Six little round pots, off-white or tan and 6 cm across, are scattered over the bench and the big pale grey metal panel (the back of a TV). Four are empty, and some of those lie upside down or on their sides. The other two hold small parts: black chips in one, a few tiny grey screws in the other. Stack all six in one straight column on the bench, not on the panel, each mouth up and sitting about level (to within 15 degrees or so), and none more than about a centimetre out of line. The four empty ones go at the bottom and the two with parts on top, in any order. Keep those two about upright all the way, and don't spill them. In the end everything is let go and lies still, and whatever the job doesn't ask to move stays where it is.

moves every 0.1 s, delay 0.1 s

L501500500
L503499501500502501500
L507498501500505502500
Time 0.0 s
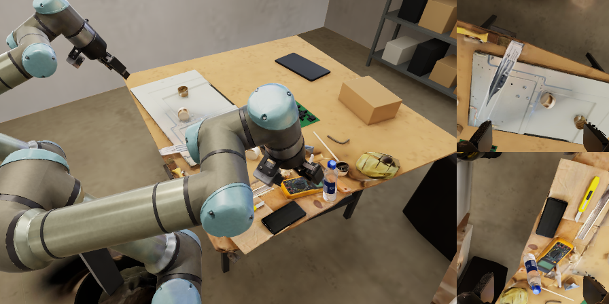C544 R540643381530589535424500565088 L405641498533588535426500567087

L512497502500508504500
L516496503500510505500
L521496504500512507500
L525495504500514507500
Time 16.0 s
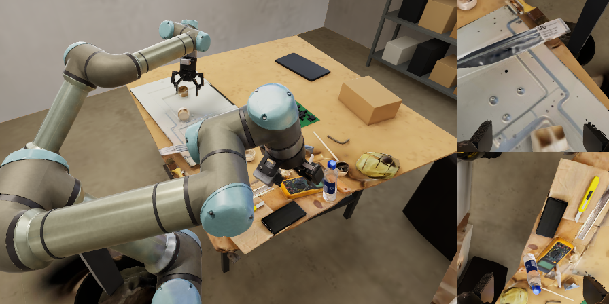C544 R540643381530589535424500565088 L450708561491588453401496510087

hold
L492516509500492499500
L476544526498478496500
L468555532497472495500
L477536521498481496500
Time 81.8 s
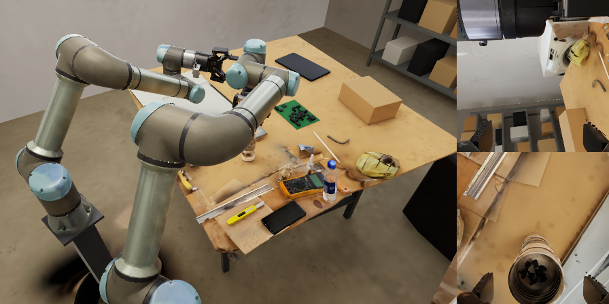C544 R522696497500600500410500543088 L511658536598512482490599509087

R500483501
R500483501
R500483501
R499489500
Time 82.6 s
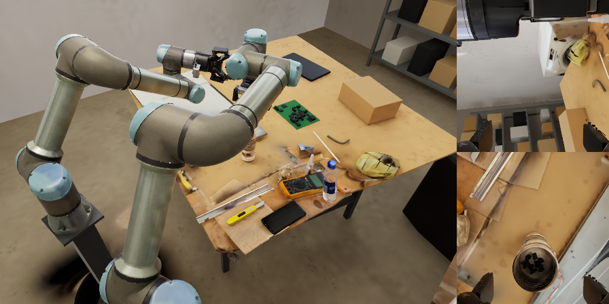C544 R522688497500600500410500543088 L511658536598512482490599509087

R525494481
R570483443
R587479425
R556486449
R516496484
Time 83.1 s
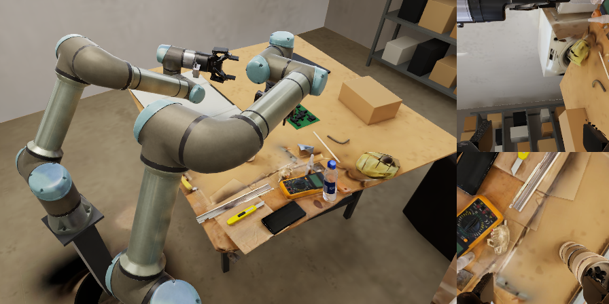C544 R542683480500600500410500543088 L511658536598512482490599509087

hold
hold
hold
hold
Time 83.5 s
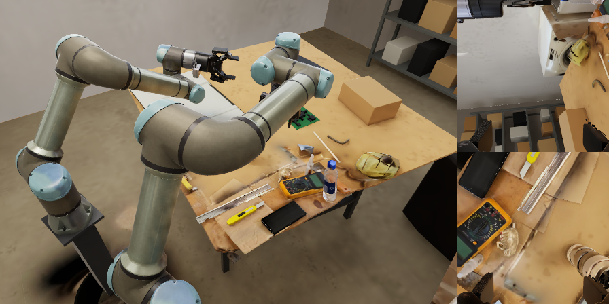C544 R544683478500600500410500543088 L511658536598512482490599509087

hold
hold
hold
hold
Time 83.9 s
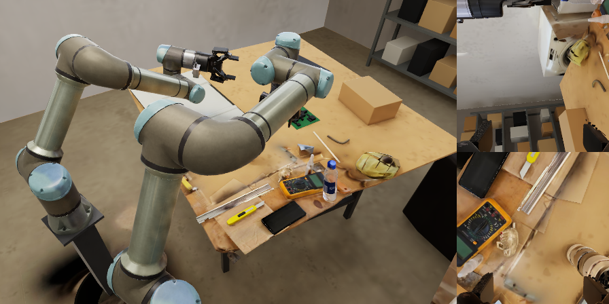C544 R544683478500600500410500543088 L511658536598512482490599509087

hold
hold
hold
hold
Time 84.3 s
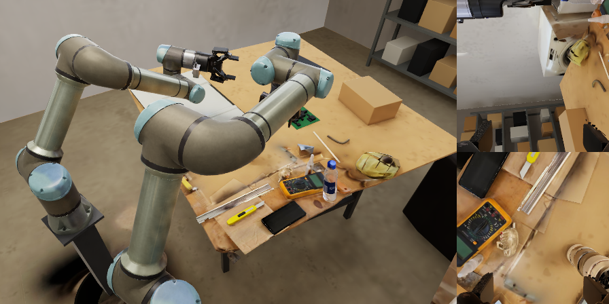C544 R544683478500600500410500543088 L511658536598512482490599509087

done
